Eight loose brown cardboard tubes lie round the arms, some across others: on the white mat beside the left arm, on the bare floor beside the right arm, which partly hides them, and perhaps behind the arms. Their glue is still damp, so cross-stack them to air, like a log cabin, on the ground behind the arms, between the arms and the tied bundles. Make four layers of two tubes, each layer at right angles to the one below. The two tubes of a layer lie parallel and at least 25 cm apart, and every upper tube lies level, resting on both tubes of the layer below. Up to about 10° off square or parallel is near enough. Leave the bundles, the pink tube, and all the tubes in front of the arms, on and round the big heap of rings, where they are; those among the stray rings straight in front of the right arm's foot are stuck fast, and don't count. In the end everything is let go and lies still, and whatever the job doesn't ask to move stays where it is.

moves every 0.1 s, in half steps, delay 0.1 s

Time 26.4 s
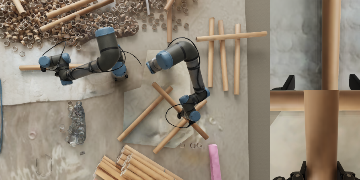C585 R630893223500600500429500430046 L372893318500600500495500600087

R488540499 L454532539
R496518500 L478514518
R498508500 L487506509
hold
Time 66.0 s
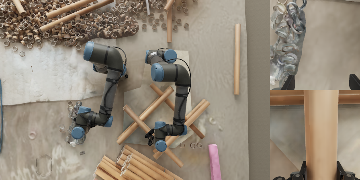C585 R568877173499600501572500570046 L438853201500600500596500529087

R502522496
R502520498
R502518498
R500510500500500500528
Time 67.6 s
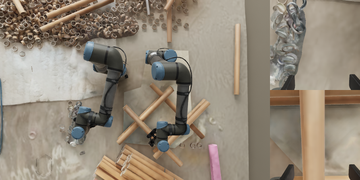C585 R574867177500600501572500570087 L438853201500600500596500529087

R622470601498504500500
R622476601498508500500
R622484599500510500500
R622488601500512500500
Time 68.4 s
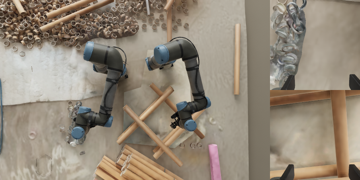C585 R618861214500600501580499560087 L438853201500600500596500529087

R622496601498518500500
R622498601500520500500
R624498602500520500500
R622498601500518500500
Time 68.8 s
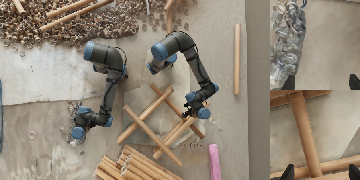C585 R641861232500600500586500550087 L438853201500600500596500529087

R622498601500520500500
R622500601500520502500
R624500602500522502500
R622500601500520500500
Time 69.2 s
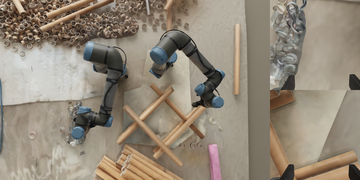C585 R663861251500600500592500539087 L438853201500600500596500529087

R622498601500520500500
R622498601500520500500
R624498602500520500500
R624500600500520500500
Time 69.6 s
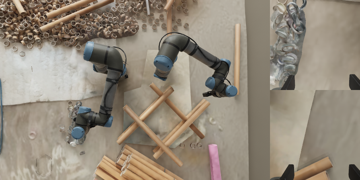C585 R685861269500600501596500527087 L438853201500600500596500529087

R624500600500518500500
R624502602500518500500
R624506604500518500500
R624510602500518500500
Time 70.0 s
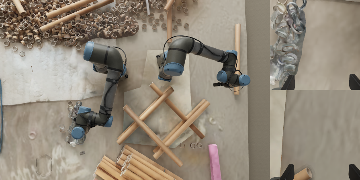C585 R708861287500600501599500516087 L438853201500600500596500529087

R624516602500516500500
R622522599500516500500
R622530601500514500500
R620536599500514500500
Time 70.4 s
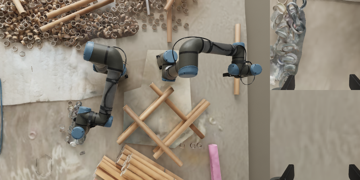C585 R730865305499600501600501505087 L438853201500600500596500529087

R618544599500512500500
R616550597500510500500
R614560597500508500500
R613566594500508500500
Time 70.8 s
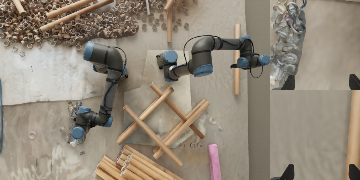C585 R751874323499600501600501499087 L438853201500600500596500529087

R609576592500506500500
R605580588
R590582578500502500500
R579578567
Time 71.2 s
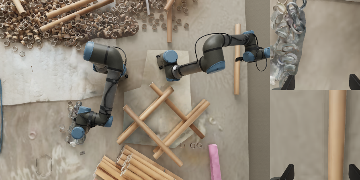C585 R771890340499600501600501496087 L438853201500600500596500529087

R555560548
R542546537
R518522518
R509510509
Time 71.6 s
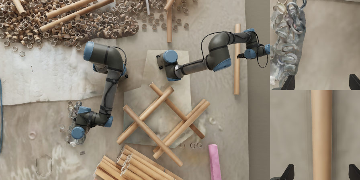C585 R778898346499600501600501496087 L438853201500600500596500529087

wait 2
R502508500
R502520502
R502542502
R500558504
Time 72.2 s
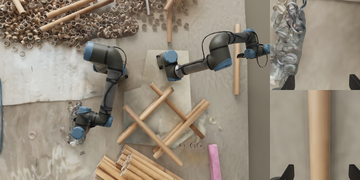C585 R778900346500600501600500496087 L438853201500600500596500529087

R500564502
R500558502
R500548502
R498540502
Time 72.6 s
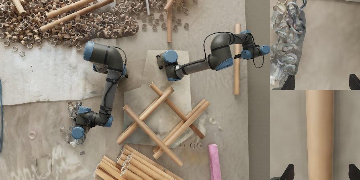C585 R778911347500600501600500496087 L438853201500600500596500529087

R498530502
R498524500
R500514500500500500460
R500510500500500500460
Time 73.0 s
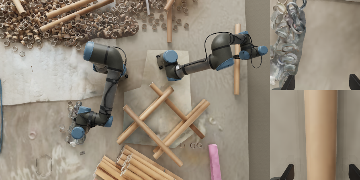C585 R778915347500600501600500496085 L438853201500600500596500529087

R500504500500500500460
R498504500500500500460
R498502500500500500460
R498502500500500500460
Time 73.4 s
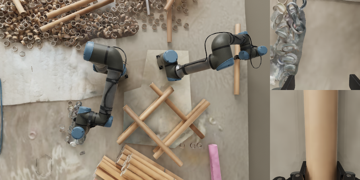C585 R778915347500600501600500496046 L438853201500600500596500529087

R498502500498500500460
R498502500498500500460
R498482500
R498462500
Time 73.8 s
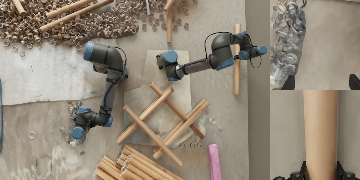C585 R778915347500600500600500495046 L438853201500600500596500529087

R496418496
R497388492
R479364474500496500490
R464360458500494500490
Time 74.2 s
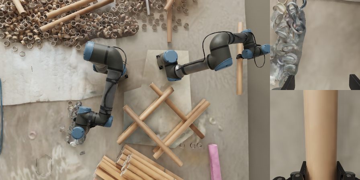C585 R777898345499600500600501496046 L438853201500600500596500529087

R440370435500490500490
R430384422500490498490
R413408406500486498490
R408420400500486498490
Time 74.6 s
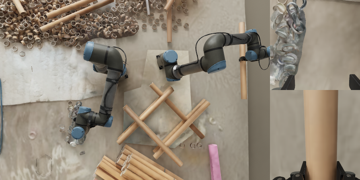C585 R764877332500600500600500503046 L438853201500600500596500529087

R401438393500482500490
R399446389500482500490
R395460386500480500490
R395466386500480500490
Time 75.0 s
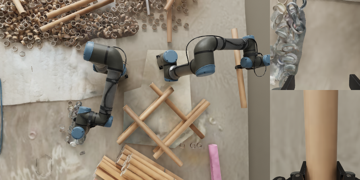C585 R744867310500600500599500515046 L438853201500600500596500529087

R393474386500476500490
R393478386500476500490
R389484388500476500490
R389488388500476500490
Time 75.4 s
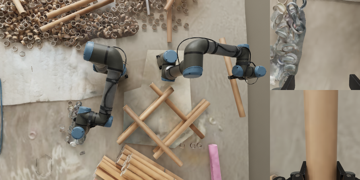C585 R725864290499600501595500530046 L438853201500600500596500529087

R387492389500474500490
R387494389500474500490
R385498393500474498490
R383498393498476498490
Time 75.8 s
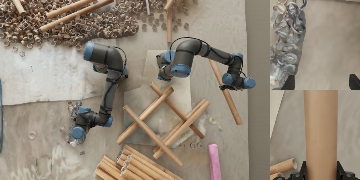C585 R707863273499600501590500543046 L438853201500600500596500529087

R380500397498476498490
R380498399500476500490
R378500401500478500490
R375500404500478500490
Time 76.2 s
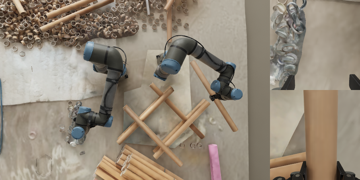C585 R685863255500600501583500556046 L438853201500600500596500529087

R373504408500480500490
R371506412500482500490
R368510418500486500490
R364514421500486500490
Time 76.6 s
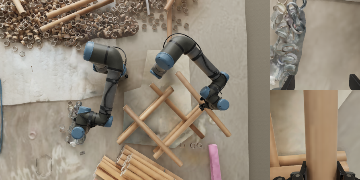C585 R662864239500600501576500565046 L438853201500600500596500529087

R363518427500488500490
R362524431500490500490
R379534445
R394540455
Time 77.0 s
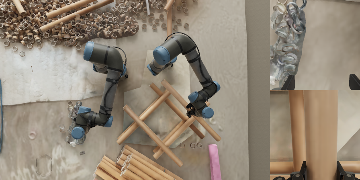C585 R638868226500600500571500570046 L438853201500600500596500529087

R432544475
R457542485
R486526497
R492512497
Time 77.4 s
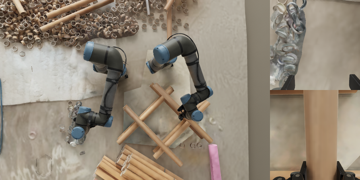C585 R628875223500600501571500570046 L438853201500600500596500529087

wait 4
R500506498
R502512498
R502518498
R502520498
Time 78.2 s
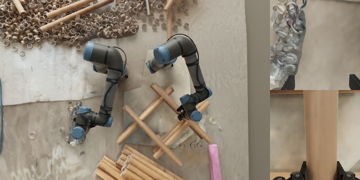C585 R628877222500600500571500570046 L438853201500600500596500529087

R502518500
R502516500
R502510500500500500528
R502508500500500500528
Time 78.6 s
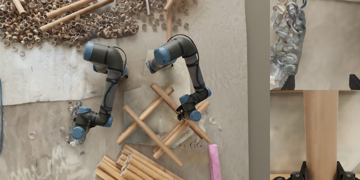C585 R629880222500600500571500570046 L438853201500600500596500529087

R500504500500500500528
R500502502500500500520
R500500500500500500508
hold
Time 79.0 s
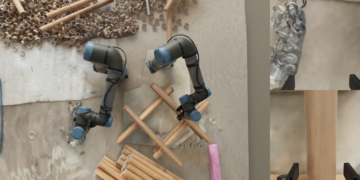C585 R629880222500600500571500570074 L438853201500600500596500529087

hold
R500488500500500500513
R500474500500500500513
R500442500500500500512
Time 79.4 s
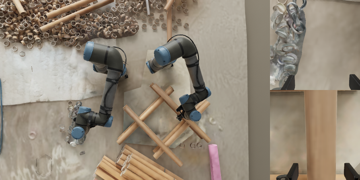C585 R629879222500600500571500570087 L438853201500600500596500529087

R500422500
R500396500
R500386500
R500392500
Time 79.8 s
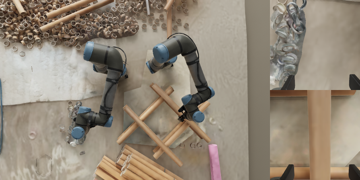C585 R629862222500600501571500570087 L438853201500600500596500529087

R500408500
R500438500
R500452500
R500478502
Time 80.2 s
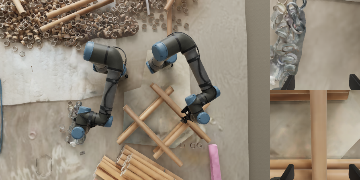C585 R629849222500600501571500570087 L438853201500600500596500529087

R500488502
hold
hold
hold
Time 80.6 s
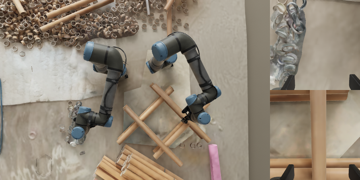C585 R629848222500600500571500570087 L438853201500600500596500529087

hold
hold
hold
hold
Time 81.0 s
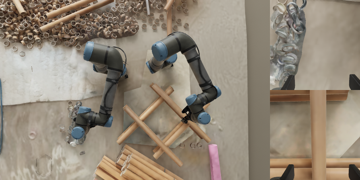C585 R629848222500600500571500570087 L438853201500600500596500529087

hold
hold
hold
hold
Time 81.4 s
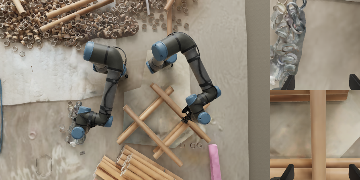C585 R629848222500600500571500570087 L438853201500600500596500529087

hold
hold
hold
hold
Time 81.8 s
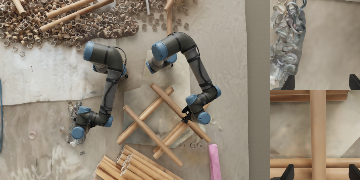C585 R629848222500600500571500570087 L438853201500600500596500529087

done
